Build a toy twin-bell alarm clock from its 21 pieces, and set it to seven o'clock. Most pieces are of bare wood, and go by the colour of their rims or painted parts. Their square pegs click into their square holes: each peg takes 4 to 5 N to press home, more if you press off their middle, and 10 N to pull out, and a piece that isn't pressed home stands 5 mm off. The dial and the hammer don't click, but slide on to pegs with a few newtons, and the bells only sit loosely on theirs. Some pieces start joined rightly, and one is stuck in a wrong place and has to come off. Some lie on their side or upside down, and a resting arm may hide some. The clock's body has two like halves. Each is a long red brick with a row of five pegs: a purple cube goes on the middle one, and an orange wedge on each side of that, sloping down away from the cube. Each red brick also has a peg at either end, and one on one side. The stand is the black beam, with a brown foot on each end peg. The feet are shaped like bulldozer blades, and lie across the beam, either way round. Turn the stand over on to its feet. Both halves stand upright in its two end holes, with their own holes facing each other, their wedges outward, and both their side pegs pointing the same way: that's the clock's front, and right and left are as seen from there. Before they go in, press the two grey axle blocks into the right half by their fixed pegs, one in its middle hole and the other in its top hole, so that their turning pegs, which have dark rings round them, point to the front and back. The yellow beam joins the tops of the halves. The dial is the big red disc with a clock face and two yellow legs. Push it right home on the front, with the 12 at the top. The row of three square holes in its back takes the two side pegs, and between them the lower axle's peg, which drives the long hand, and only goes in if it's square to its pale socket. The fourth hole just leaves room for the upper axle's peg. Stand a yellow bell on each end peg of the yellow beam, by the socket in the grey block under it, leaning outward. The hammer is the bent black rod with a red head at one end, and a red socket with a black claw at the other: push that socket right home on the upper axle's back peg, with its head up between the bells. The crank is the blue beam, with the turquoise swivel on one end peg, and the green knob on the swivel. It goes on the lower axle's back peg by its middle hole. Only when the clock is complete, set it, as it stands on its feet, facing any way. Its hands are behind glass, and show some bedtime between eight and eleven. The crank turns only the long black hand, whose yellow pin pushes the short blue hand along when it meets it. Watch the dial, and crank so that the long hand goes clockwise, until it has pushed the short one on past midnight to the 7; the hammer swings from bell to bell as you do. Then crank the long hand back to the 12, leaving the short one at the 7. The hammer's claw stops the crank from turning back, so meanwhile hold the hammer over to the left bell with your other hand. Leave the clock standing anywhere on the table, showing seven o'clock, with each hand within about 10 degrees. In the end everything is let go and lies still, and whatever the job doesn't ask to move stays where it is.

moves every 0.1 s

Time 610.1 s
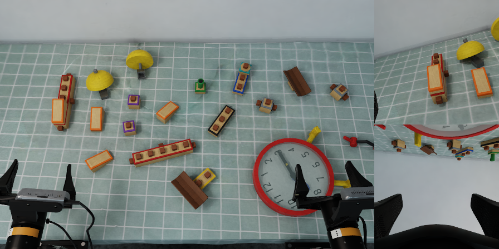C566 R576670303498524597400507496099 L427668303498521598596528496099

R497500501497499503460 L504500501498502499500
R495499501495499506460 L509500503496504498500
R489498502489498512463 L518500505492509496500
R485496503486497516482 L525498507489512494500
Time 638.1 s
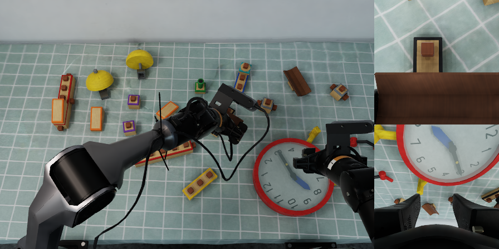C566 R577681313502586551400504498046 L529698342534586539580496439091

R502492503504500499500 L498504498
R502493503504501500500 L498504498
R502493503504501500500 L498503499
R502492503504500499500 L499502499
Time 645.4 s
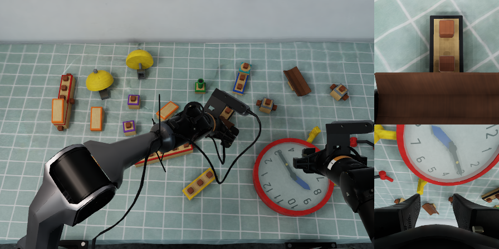C566 R577681313502586552400504498046 L524703342528587539580501440091

R502492503504500499500 L502498499
R502492503504500499500 L502498499
R502492503504501500500 L503497499
R502492503503501500500 L502497499
R502492503503500499500 L502498499
R502492503504500499500 L502498499
R502492503504500500500 L502498499
R502492503503500500500 L502498499
R502492503504500500500 L502497499
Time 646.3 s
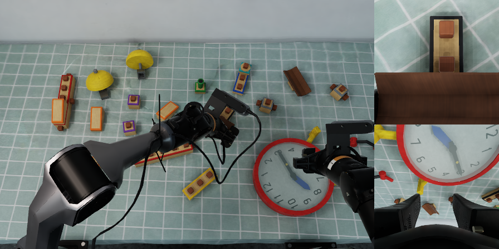C566 R577681313502586552400504498046 L524703342529587539580501440091

R502492503504500499500 L502498499
R502492503504500499500 L502498499
R502492503503501500500 L502498499
R502492503504501500500 L502498499
R502492503504500499500 L502498499
R502492503504500499500 L502498499
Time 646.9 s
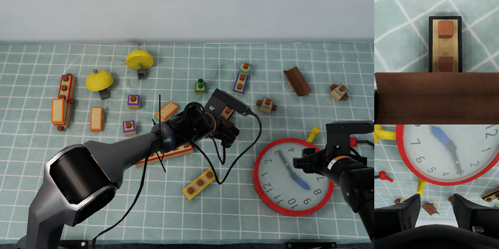C566 R577681313502586552400504499046 L524703342529587539580501440091

R502492503503500499500 L501498499
R502492503503500500500
R502492503504500500500
R502492503504500500500
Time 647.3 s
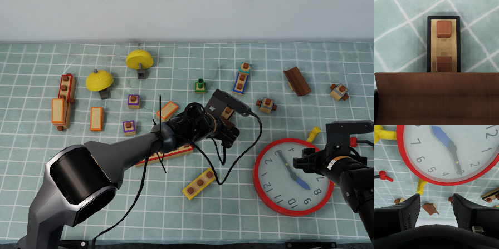C566 R577681313502586552400504498046 L524703342529587539580501440091

R502492503503500499500
R502492503504500499500
R502492503504501500500
R502492503503501500500 L500499501
R502492503504500499500 L499500501499500500490
R502492503504500499500 L499501501
R502492503503500499500 L499502501
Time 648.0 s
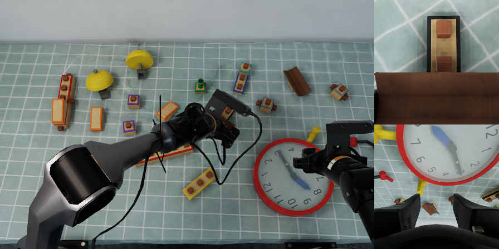C566 R577681313502586552400504499046 L524703342529587539580501440091

R502492503503500500500 L499502500
R502492503504500500500 L500503500
R502492503504500500500 L500504500
R502492503503500499500 L499505500
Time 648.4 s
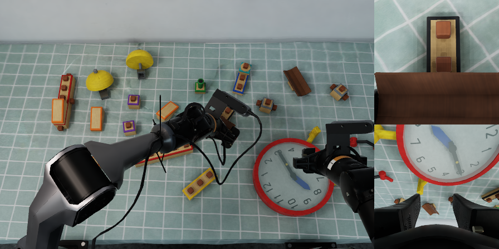C566 R577681313502586552400504498046 L524703342529587540580501440091

R502492503503500499500 L499506501
R502492503504501500500 L499507500
R502492503504500499500 L495518497497499503490
R502492503503500499500 L491529495495499505490
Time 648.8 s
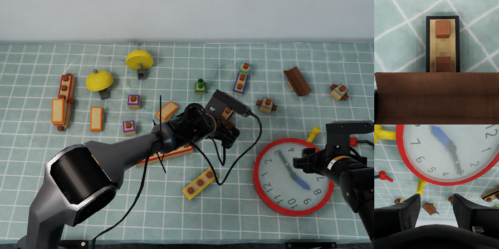C566 R577681313502586552400504498046 L524705342529587539580501440091

R502492503503500499500 L487537492494498507490
R503492503504500500500 L485539490493498508490
R503492503504500500500 L481546488491498510490
R502493503503500499500 L478552485489498512490
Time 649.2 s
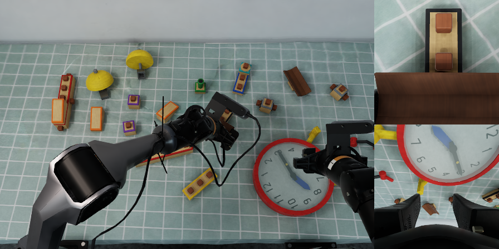C566 R578681313502586552400504498046 L524706341528588539580501440091

R501492503504500500500 L478551485489499512490
R502492503504501500500 L478550485490499512490
R502492503503500499500 L479550485490499512490
R501492503504500500500 L479550485490499511490
R502492503504500500500 L485532491493499508490
R502492503504501499500 L493515496497500504490
R501492503504500499500 L497505500499500501490
R502492503504501500500 L502494503501500498490
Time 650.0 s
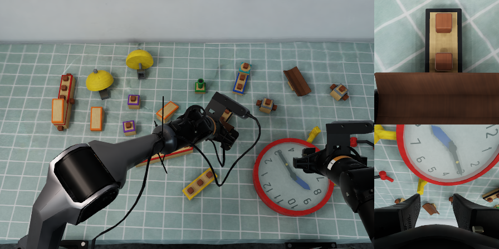C566 R577681313503586552400504499046 L524706342528588539580501440091

R502493503503500500500 L501496503
R502493503503500499500 L500498502
R502492503504500499500 L500498502
R502492503504500500500 L500498501
R502493503503500500500
